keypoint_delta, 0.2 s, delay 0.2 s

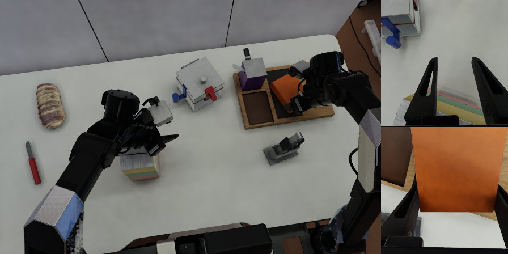R 317 851 377, -16 94 30, 88 0 48, 76. L -52 749 253, 66 67 34, 45 1 -89, 41. Camera 922, 0 95 33, 100 0 0

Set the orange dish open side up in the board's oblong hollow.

R492457477506497508474495506 L508498503531489432505484542
